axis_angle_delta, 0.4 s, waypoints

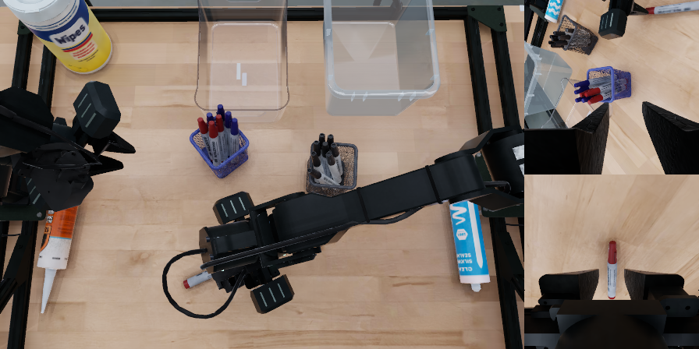R -133 45 47, -16 35 -92, -91 -40 1, 33. L 6 203 219, 7 -61 -79, -51 65 -56, 29. Camera -147 8 773, 22 0 -98, -1 -100 0

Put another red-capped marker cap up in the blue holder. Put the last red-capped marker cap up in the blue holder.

right position: 0.0 0.0 0.0; rotation: 0.95 0.30 0.01 0.1; gripper: 3.3
left position: -1.3 1.6 0.6; rotation: -0.43 0.89 0.15 8.8; gripper: 3.0
